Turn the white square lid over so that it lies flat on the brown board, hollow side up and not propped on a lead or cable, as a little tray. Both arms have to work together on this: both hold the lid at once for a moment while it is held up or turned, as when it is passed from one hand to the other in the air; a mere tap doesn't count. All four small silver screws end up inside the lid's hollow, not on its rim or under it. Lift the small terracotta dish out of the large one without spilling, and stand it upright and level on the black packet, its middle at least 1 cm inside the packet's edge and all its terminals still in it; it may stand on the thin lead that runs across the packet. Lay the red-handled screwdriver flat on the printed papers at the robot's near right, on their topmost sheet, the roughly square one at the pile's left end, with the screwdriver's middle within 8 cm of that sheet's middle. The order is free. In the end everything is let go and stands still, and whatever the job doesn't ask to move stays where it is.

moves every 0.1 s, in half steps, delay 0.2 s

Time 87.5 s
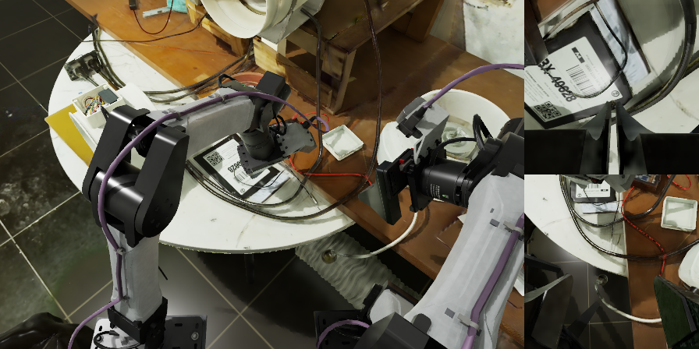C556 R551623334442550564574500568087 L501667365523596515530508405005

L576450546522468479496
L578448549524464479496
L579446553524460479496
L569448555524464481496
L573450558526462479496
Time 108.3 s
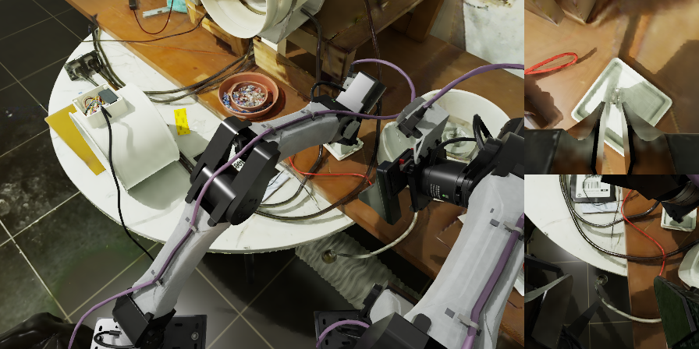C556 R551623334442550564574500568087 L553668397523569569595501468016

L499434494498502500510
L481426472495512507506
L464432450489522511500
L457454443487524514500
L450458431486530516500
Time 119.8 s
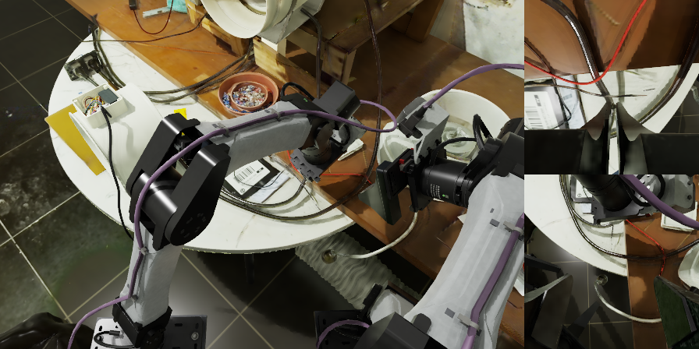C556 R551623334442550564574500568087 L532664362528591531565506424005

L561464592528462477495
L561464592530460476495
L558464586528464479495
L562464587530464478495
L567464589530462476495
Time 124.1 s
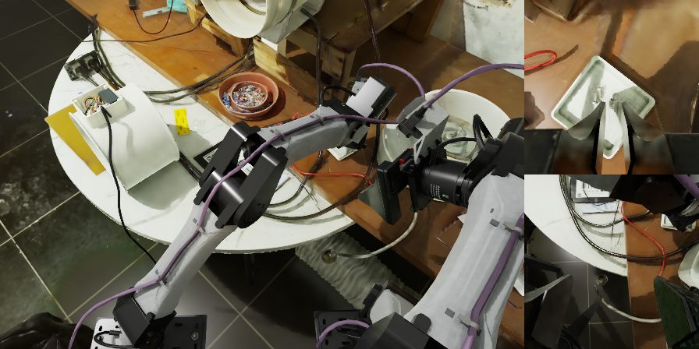C556 R551623334442550564574500568087 L557669395523569569595501468016

L471418489496500500507
L441436477488498503500
L421454461483498506500
L409448458482498504500
L405438463484498500500
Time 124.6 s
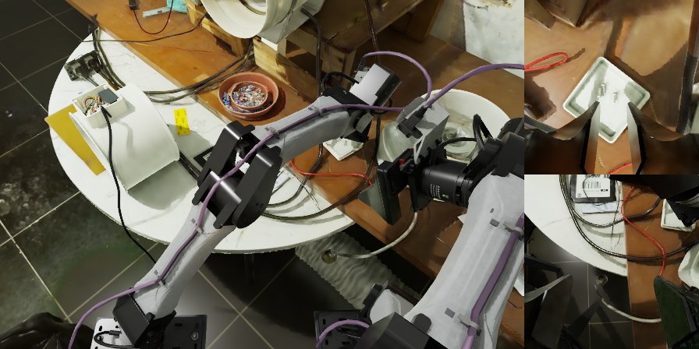C556 R551623334442550564574500568087 L555662394521571567595502468027

L405438461484498498500
L425448464487500495500
L425462460485500496500
L423470457482500498500
L412472454480500498500
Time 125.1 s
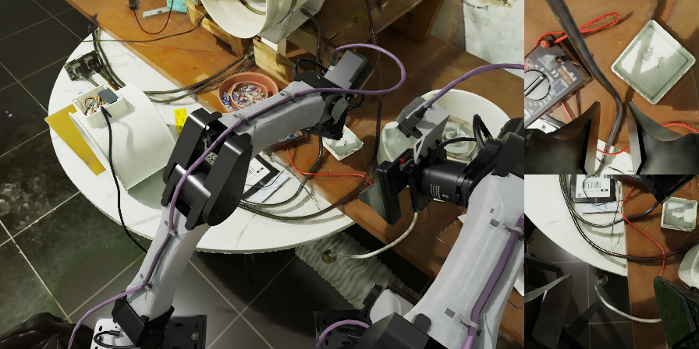C556 R551623334442550564574500568087 L538657389516578561596502472027

L425468462484500498500
L421472463483500496500
L419480461481502496500
L408490454477502497500
L423488461480504498500
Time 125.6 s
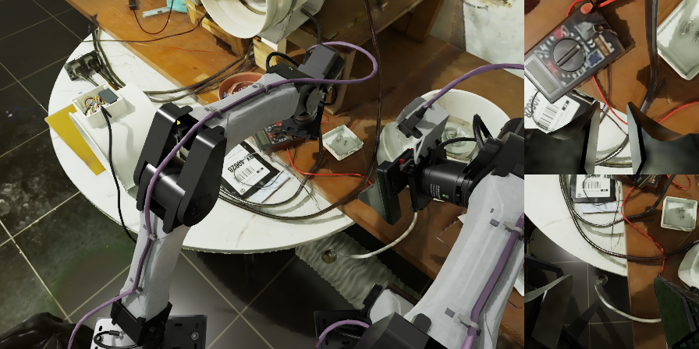C556 R551623334442550564574500568087 L524656384513584552597500476027

L425496464479504496500
L427504464477506497500
L417516461473506495500
L430508466479506496500
L432510470479506494500
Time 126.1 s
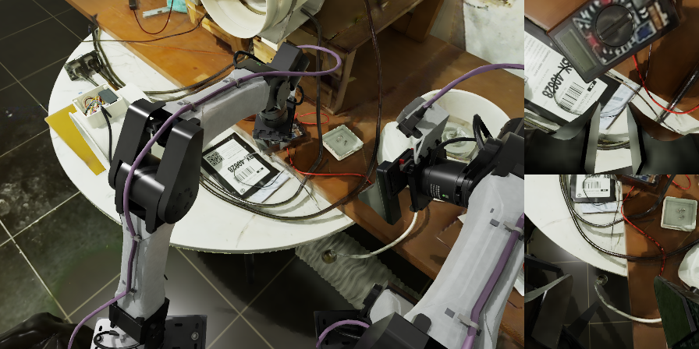C556 R551623334442550564574500568087 L509660382511590541598496481027

L435512473477506495500
L429520476473506495500
L435520475475506497500
L436528485472506501500
L439538493468506504500
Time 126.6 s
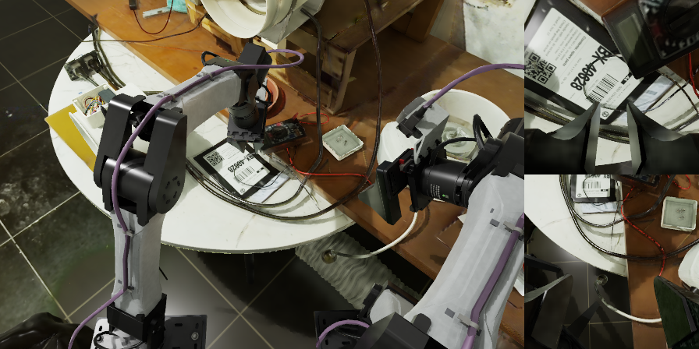C556 R551623334442550564574500568087 L495664382511594531599493486027

L436542501466506506500
L439532499470504503500
L449518496472506505500
L463508496476508505500
L469504495478508504500
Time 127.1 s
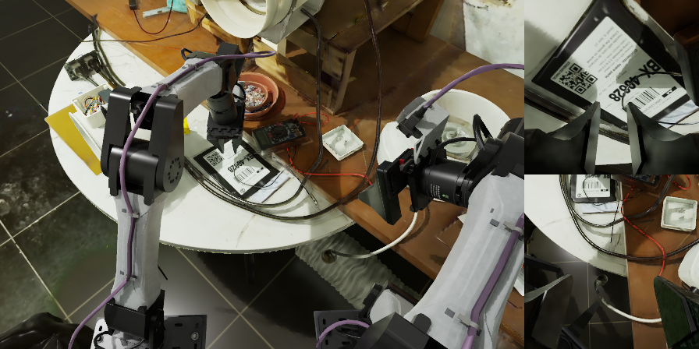C556 R551623334442550564574500568087 L483671387506598519599495491027

L469506490477506507500
L468508484477506507500
L470506481479506506500
L471506477481506506500
L471504479483506506500
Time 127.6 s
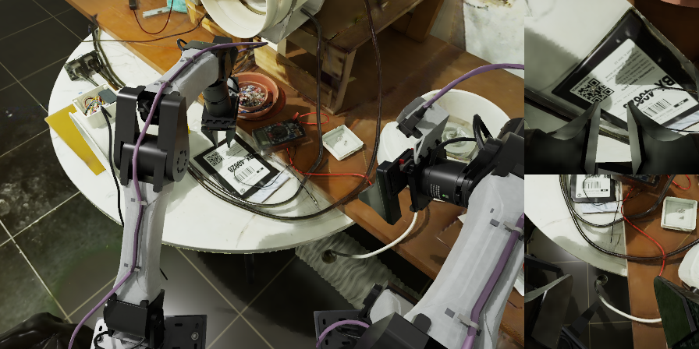C556 R551623334442550564574500567087 L479672392504599513600497491027

L472504483483504506500
L470504485483504508500
L474504481485504508500
L477504474485506506500
L481502472487506506500
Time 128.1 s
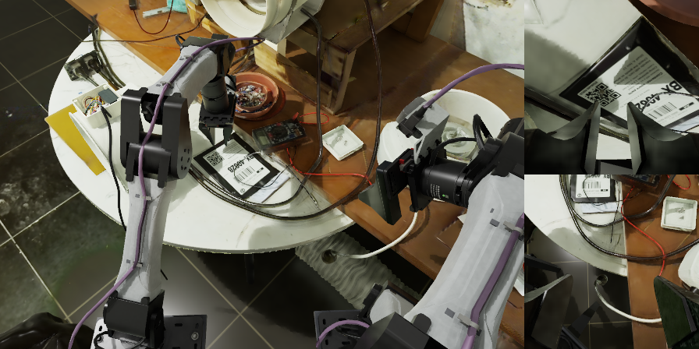C556 R551623334442550564574500567087 L477673394503599510600498492027

L483502476488506503500
L483502476488506503500
L483502478488506503500
L486502480490504503500
L490502485492502503500
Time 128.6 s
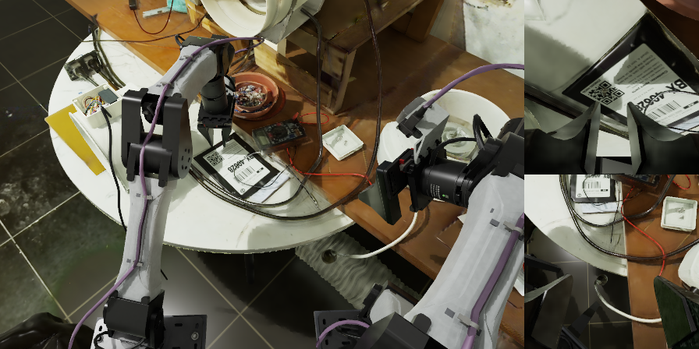C556 R551623334442550564574500567087 L476673393502600507600499491027

L495502493
L498502496
hold
hold
L500498502
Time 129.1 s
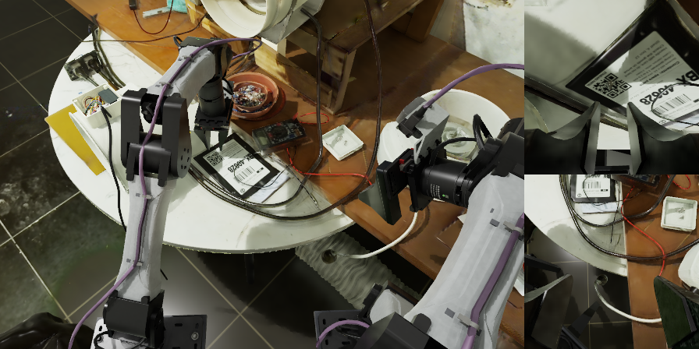C556 R551623334442550564574500567087 L474673390500600502599500489027

L500498502
hold
L500512502502502500500
L498522502
L498530502
L498526502
L499524506504504500500
L499524508504504498500
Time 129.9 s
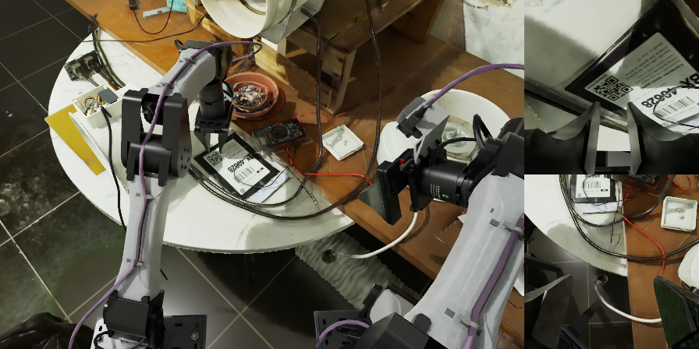C556 R551623334442550564574500567087 L474675390500600501599500489027

L499526506
L499528506504504498500
L500530504
L502528504
L503518506
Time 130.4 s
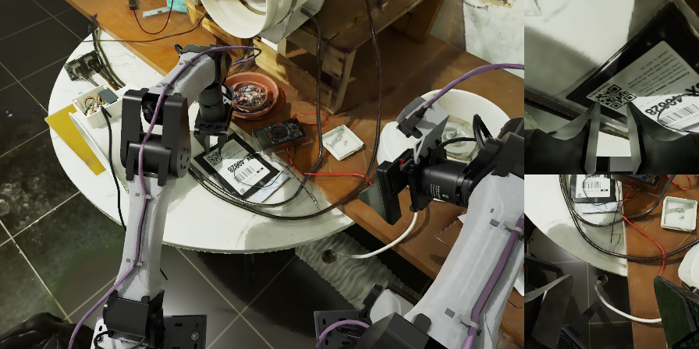C556 R551623334442550564574500567087 L473678390500600502599500487027

L505514506
L504514504
L502514502
L502510500
L502504502
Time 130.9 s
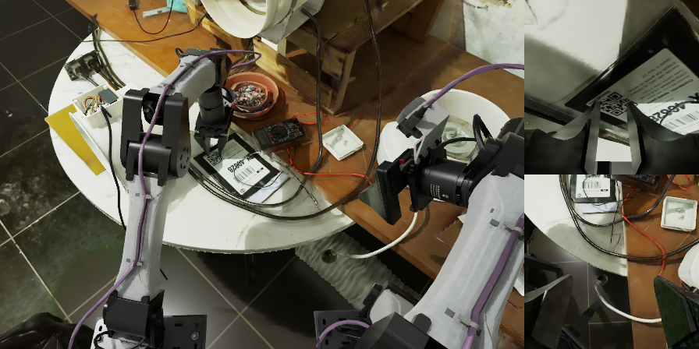C556 R551623334442550564574500567087 L473680390500600503599500486027

hold
hold
L500500500500500500472
L500500498500500500472
L498500498500500502486
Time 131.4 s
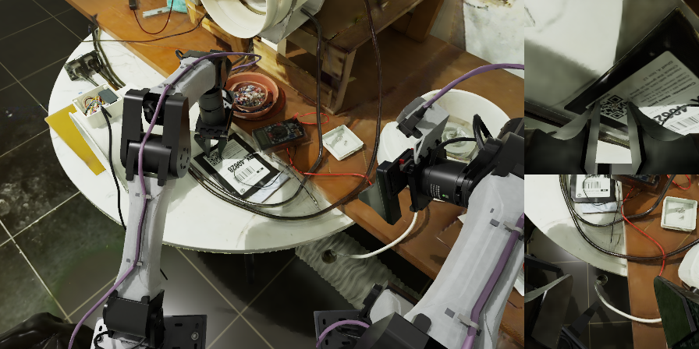C556 R551623334442550564574500567087 L473681390501600503599499486020

L498500500500500502495
L498500498500500502495
L496500498500500502495
hold
hold
hold
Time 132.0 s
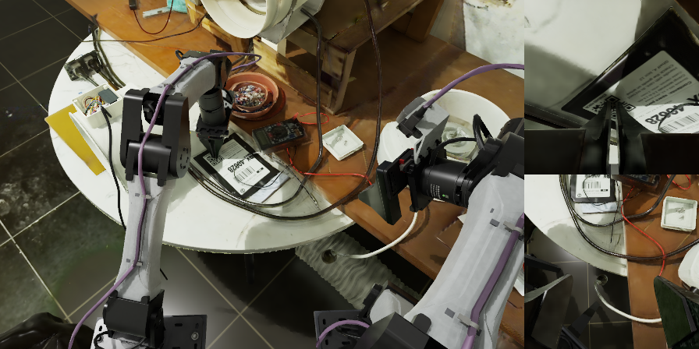C556 R551623334442550564574500567087 L474681390502600503599498486005

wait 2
L498472498
L500446496
L516434478510502497495
L531424456517502492495
L540422449521502490495
L558416463535502486495
L576422477542502481495
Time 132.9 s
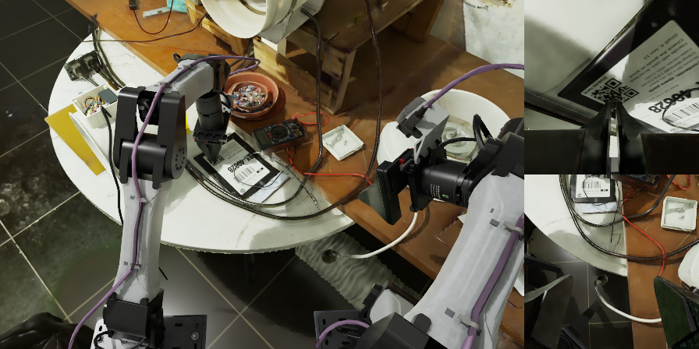C556 R551623334442550564574500567087 L473679383501600501599499486005

L581436467540500479495
L590438478538500480495
L600434491538500480495
L605432500538500482495
L606432508535498486495
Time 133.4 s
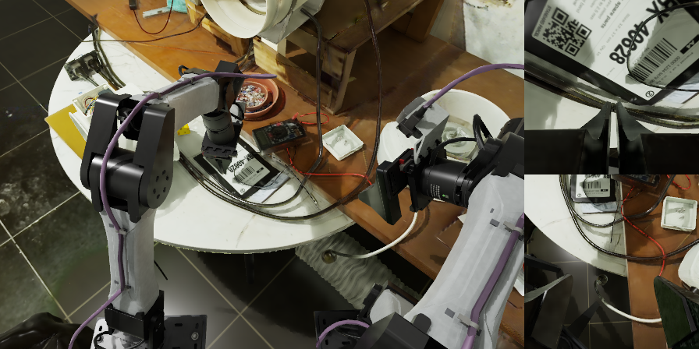C556 R551623334442550564574500567087 L483671371507599516598497479005

L602432514531498490495
L599432521529496493495
L598428533531496492495
L602426545533494492495
L602434547531494492495
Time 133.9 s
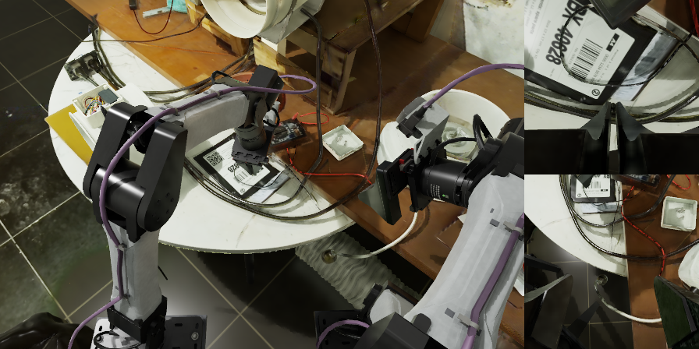C556 R551623334442550564574500567087 L501667368511595528596497472005

L600454549530494495495
L600470549528494495495
L598476549527494493495
L599474557529494491495
L602470561533494486495
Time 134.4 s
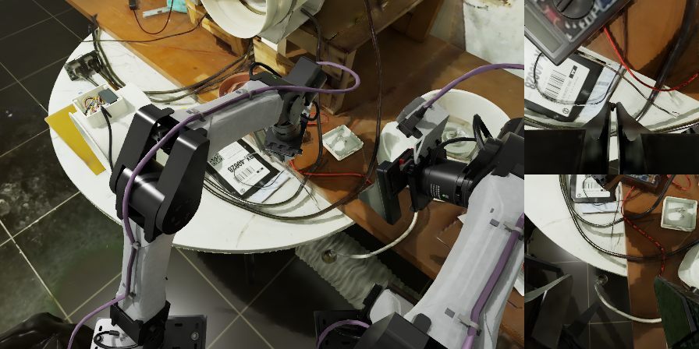C556 R551623334442550564574500567087 L518661373513590541595501468005

L602470565534494484495
L604474565534496484495
L606476568534496482495
L608474568536496480495
L600478563534496480495
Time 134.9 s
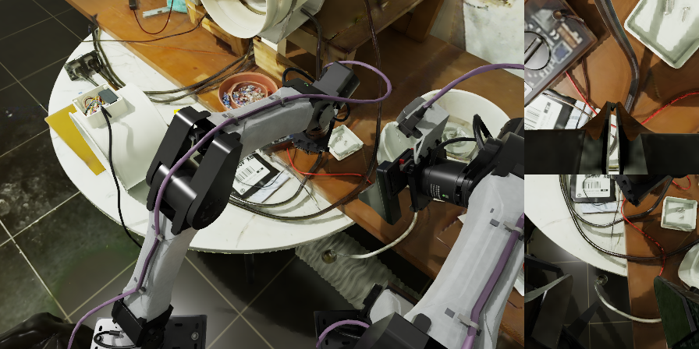C556 R551623334442550564574500567087 L534663381516584552594503466005

L591478558532496480495
L581474553528496483495
L572472546526496483495
L559468540522496483495
L548472529519496486495
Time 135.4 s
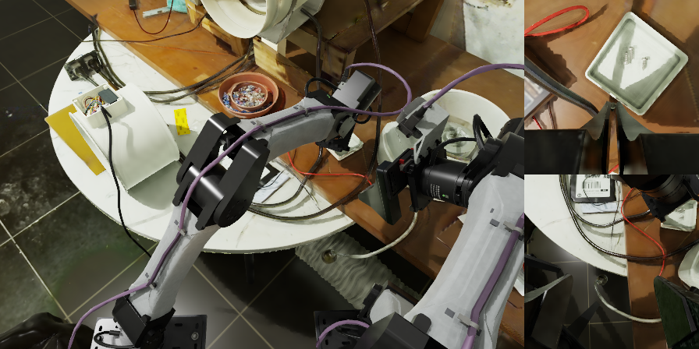C556 R551623334442550564574500567087 L546667389520576561594504465005

L541476525517496486495
L537482522515496486495
L535486520513496488495
L532492516511496489495
L530500513509498491495
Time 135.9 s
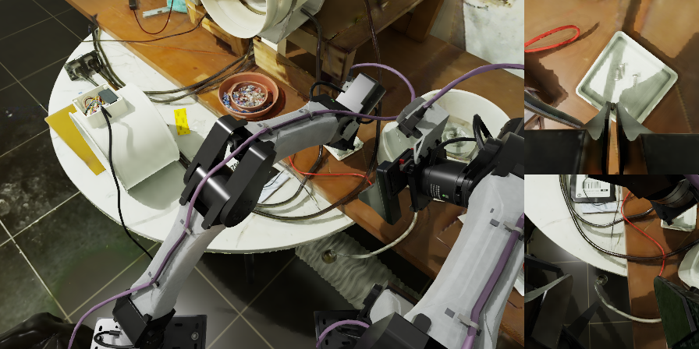C556 R551623334442550564574500567087 L550667391521573565594503466005

L529500511509498491495
L527496509509498491495
L525496507507498493495
L523494505507498493495
L523494505507498493495
